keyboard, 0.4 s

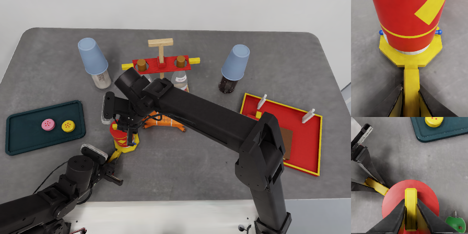R -151 620 287, -56 83 -2, -6 -1 100, 12. L -188 733 217, 34 67 66, 89 0 -46, 16. Camera 747, 3 89 46, 100 -3 0

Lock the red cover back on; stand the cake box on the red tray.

R> f12 x12 L> x16
